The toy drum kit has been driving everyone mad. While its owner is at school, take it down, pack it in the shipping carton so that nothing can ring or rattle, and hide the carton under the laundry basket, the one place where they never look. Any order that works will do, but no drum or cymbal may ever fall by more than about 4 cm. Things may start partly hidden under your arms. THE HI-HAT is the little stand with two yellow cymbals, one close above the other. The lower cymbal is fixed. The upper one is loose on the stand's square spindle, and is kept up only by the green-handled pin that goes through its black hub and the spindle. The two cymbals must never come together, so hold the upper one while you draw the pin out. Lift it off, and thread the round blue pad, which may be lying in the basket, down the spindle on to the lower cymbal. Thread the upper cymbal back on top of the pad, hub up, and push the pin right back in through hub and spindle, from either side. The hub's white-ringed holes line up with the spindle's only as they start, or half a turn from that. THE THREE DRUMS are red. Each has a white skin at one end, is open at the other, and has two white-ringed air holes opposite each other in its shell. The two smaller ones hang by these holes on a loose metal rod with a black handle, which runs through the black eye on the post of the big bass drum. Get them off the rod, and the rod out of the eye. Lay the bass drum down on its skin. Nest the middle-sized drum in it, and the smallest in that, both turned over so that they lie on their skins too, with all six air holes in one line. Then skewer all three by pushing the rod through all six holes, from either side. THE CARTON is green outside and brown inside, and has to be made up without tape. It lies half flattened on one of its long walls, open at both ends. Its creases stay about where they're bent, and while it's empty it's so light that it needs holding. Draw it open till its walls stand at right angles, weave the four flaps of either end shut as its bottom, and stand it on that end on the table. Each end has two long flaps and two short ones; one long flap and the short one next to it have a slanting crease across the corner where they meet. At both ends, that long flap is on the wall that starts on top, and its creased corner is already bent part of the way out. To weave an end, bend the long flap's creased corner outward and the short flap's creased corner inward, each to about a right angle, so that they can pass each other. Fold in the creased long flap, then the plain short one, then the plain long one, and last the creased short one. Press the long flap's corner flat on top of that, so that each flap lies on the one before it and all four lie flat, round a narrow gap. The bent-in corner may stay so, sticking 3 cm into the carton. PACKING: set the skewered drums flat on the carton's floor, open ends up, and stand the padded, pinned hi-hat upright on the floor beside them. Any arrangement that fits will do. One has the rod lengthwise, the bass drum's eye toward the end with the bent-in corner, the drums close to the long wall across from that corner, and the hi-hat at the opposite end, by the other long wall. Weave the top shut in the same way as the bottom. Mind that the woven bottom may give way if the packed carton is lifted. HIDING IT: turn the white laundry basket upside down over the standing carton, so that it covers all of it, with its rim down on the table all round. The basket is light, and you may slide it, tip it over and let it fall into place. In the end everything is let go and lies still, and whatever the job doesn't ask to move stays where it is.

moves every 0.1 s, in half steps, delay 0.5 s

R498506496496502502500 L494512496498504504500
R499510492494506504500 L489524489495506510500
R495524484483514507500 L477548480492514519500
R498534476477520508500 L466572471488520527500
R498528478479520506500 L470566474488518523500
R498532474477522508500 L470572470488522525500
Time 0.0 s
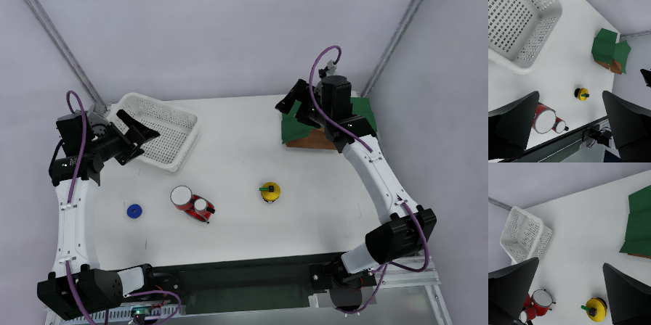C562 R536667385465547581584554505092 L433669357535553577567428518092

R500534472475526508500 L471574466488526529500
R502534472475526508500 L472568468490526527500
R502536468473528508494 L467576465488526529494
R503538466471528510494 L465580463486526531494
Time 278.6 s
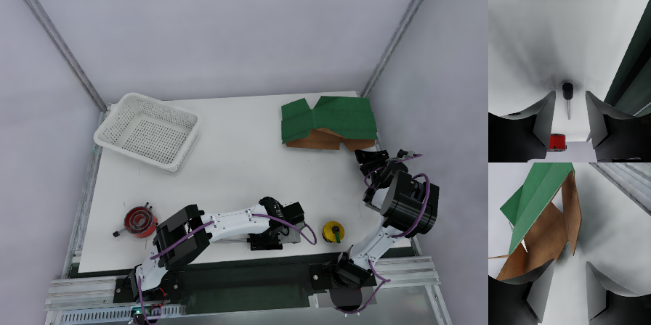C562 R613728380510526596561574473045 L509740301498600498504498400045

L498512506504504504500
L498512506504502504500
L498512506504502504500
L498512506504502506500
L496512506504502506500
L496512506504502506500
L498508506504502504500
L498506506504502504500
L498508506504504504500
L498506506504504504500
L498506506504502504500
L498506506504502504500
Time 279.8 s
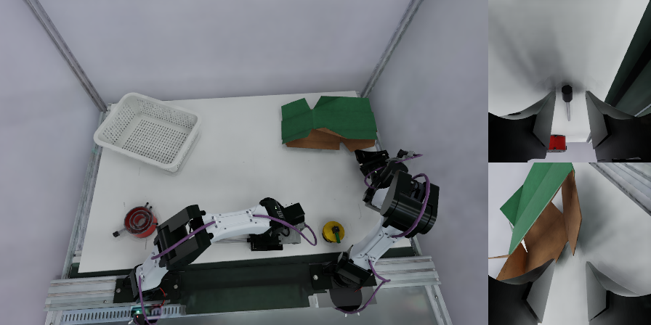C562 R613728380510526596561574473045 L509741301498600498504498400045

L498506506504502504500
L498506506504502504500
L498506506504502504500
L498506506504502504460
L500504504504502502460
L500500502502502500468
L502500502502502500488
L502500502502502500488
L502500502502502500488
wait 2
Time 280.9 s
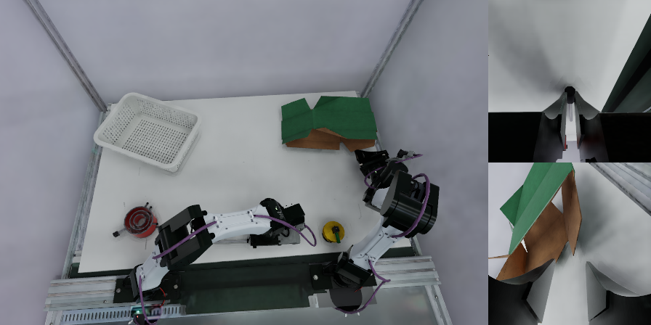C562 R613728380510526596561574473045 L508742301496600499504499400013

hold
hold
hold
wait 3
L502490502
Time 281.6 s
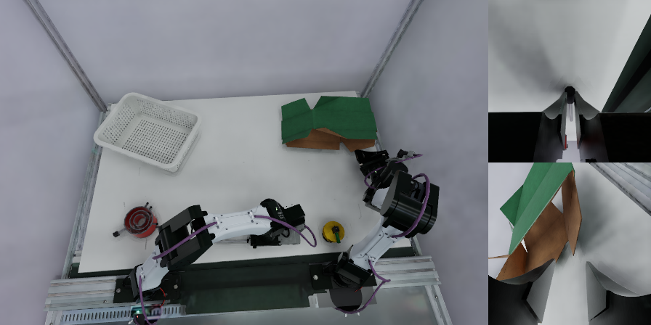C562 R613728380510526596561574473045 L508742301496600500503500400013

L502482502
L489470515500496500490
L474460526500492500490
L448464544498484502490
L431464559500478502490
L423464568500474500490
L415468566500476500490
L413472562500478500490
L413478560500478500490
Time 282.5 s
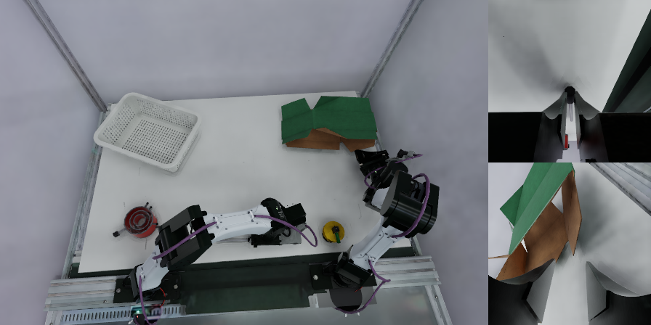C562 R613728380510526596561574473045 L509741302496600500503500400013

L430480545500482500490
L432482545500482500490
L432482547500482500490
L422482552500480500490
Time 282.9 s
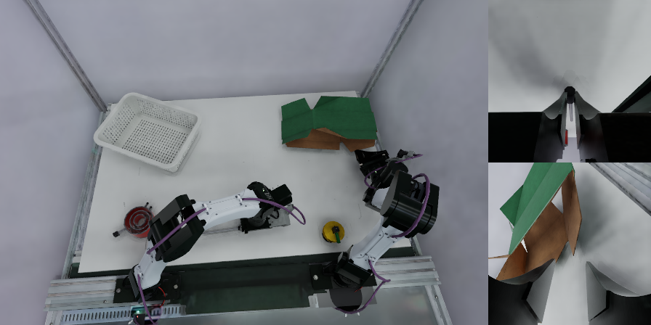C562 R613728380510526596561574473045 L500739313496600499515500401013

L432480545500482498490
L428480547500482498490
L430480545500482498490
L424480550500480500490
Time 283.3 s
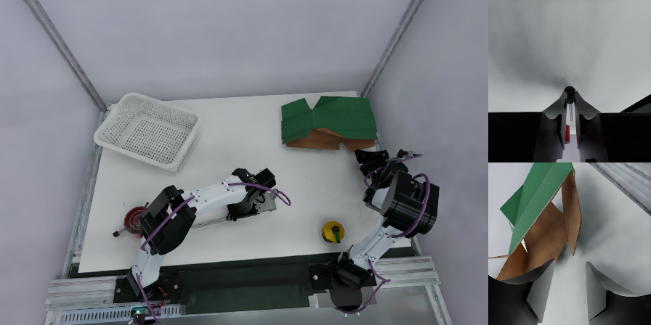C562 R613728380510526596561574473045 L490739321494600498525500403013

L437480541500482500490
L436480545502482498490
L444480544502484498490
L447482542502484498490
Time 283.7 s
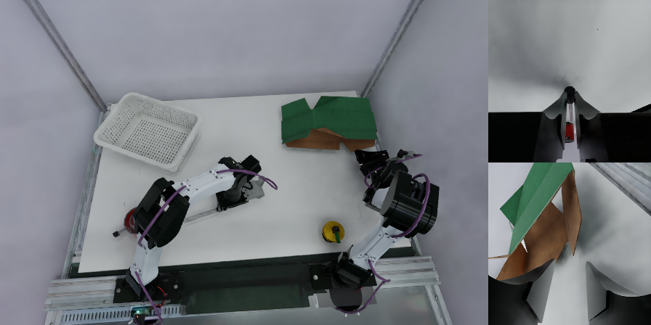C562 R613728380510526596561574473045 L481739330494600497534499406013

L453482541502486498490
L464488525500490500490
L467492516498492502490
L469496510496494502490
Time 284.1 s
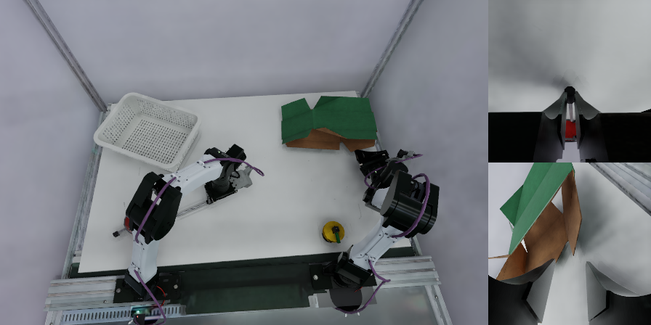C562 R613728380510526596561574473045 L471739337494600497543500410013

L467500508496492502490
L465498507496492502490
L471496506496492502490
L476500500496494502490
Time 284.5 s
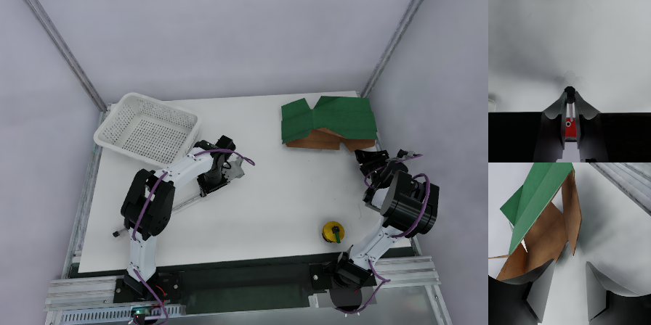C562 R613728380510526596561574473045 L466738343495600499548501412013

L476502494
L479502492
L477504490
L475506486
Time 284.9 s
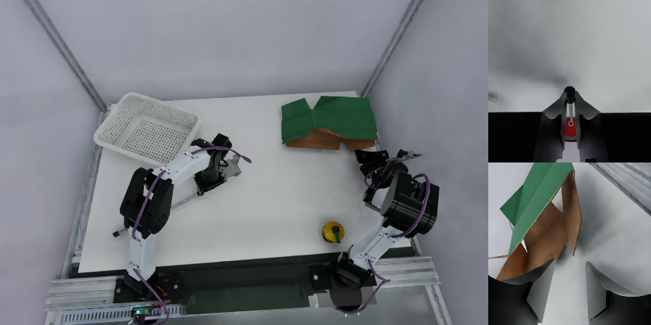C562 R613728380510526596561574473045 L463738345495600498550501413013

L475506484
L479502488
L481498492
L483498493
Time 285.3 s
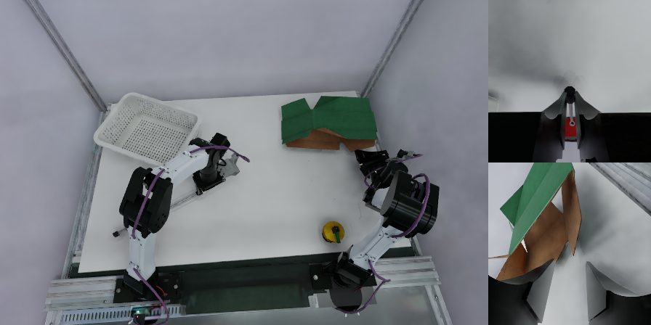C562 R613728380510526596561574473045 L462738345494600498550501413014

L483498493
L483498493
L483498493
L483498493
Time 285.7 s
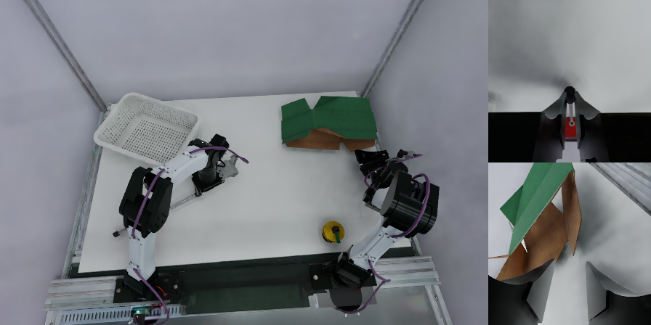C562 R613728380510526596561574473045 L461739344494600496550500413014

L485496493
L490494493
L490494493
L490494493
L490494493
L490494493
L490494493
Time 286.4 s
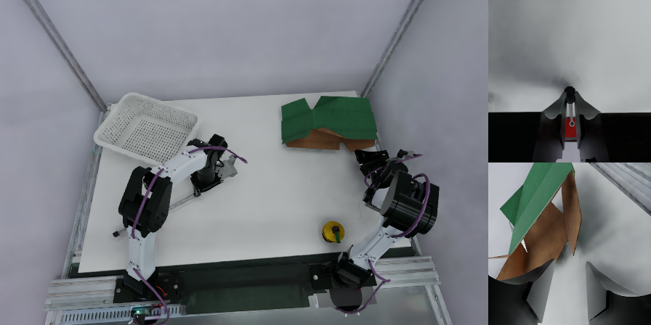C562 R613728380510526596561574473045 L460740344494600496551500414014

L492494495
L496490498
L500488500
L500488500
L502488500
L502488500
L502488500
L502488500
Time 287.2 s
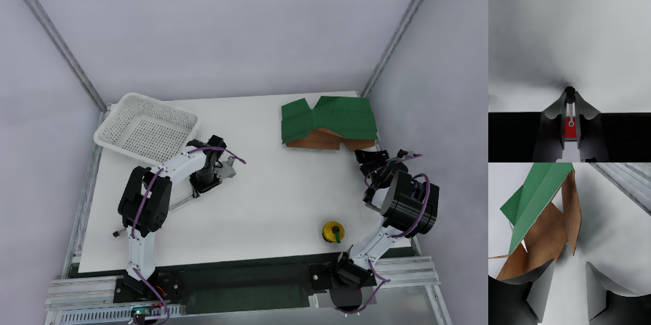C562 R613728380510526596561574473045 L459740343493600495552499414014

L502488500
L502490500
L502494500
hold
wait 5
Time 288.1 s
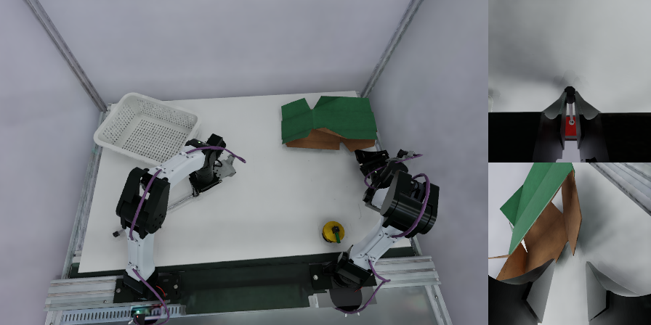C562 R613728380510526596561574473045 L459739344494600496552500414014

hold
L498502498
L496502498
L490502495
L486502493
L485500493
L482496497
L486494501506502496490
L486494501506502496490
L482496499506502498490
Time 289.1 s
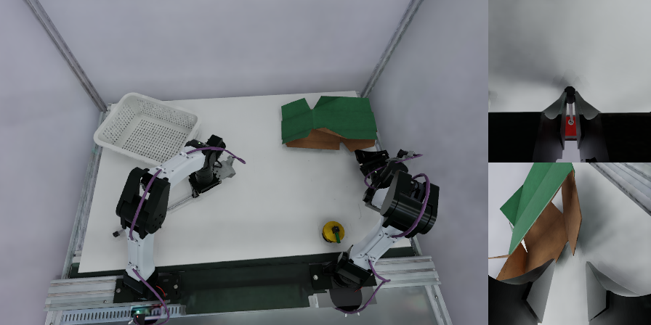C562 R613728380510526596561574473045 L458740342493600495552499414014

L480496496
L474498494
L473500492
L471500492
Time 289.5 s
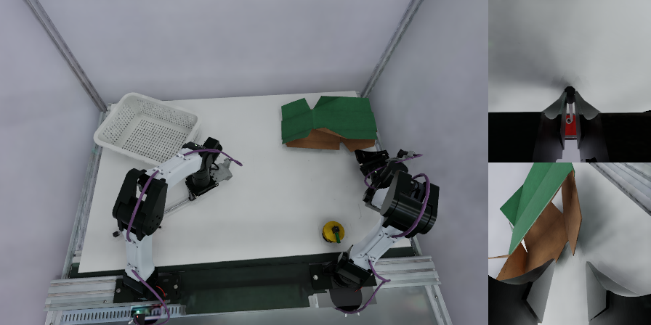C562 R613728380510526596561574473045 L455740340493600494552499415014

L469500492
L469498492
L469498492
L471498492
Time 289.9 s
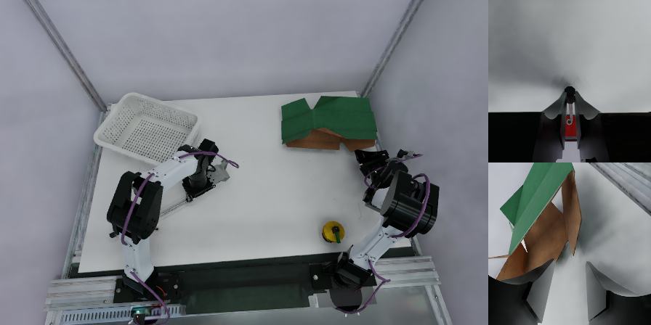C562 R613728380510526596561574473045 L453740339494600496553500415014

L471500490
L471500490
L469500490
L469500492
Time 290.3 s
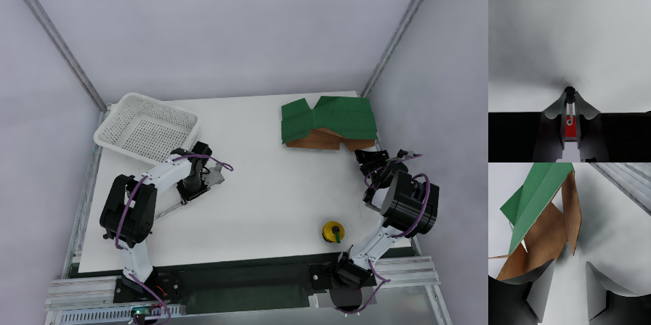C562 R613728380510526596561574473045 L448740336494600496553500415014

L469500492
L469500490
L469500490
L469500490
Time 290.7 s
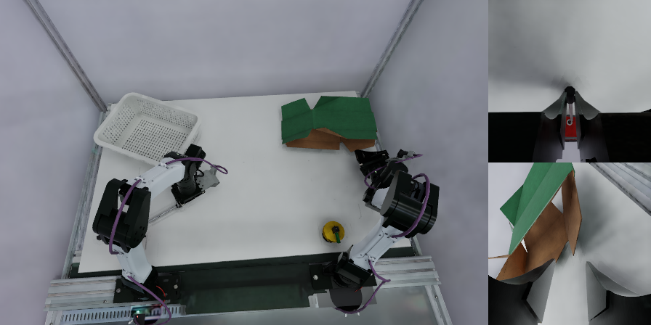C562 R613728380510526596561574473045 L444740333494600496553499415014

L469500492
L469502492
L469502490
L471502490
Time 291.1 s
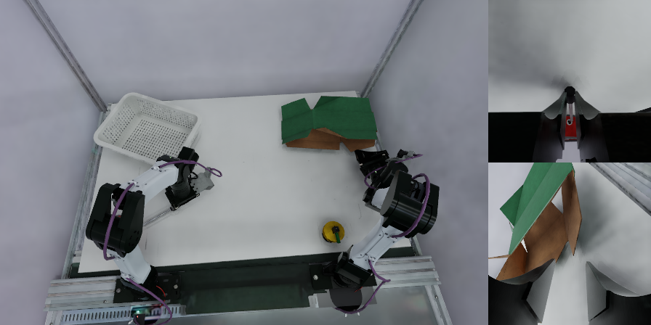C562 R613728380510526596561574473045 L440740331494600496553499415014

L473502492
L478502496
L480502496
L480502496
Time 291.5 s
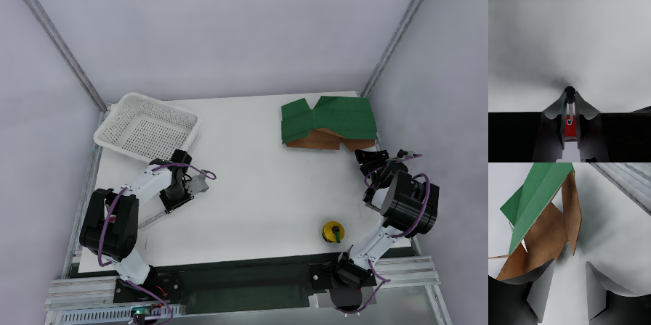C562 R613728380510526596561574473045 L435740328494600496553499415014

L480502496
L484500499
L486500501
L486502501
